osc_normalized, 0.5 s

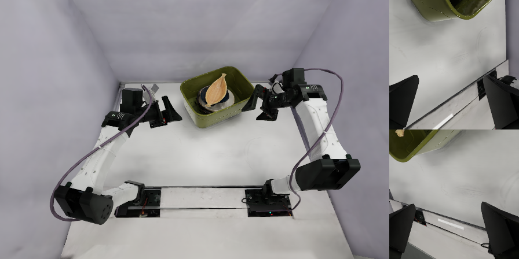R 317 -216 257, 43 47 -77, -10 -83 -55, 93. L 284 140 256, 52 -63 -58, -17 -74 65, 93. Camera -107 43 854, 49 0 -87, -1 -100 0

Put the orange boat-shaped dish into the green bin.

done
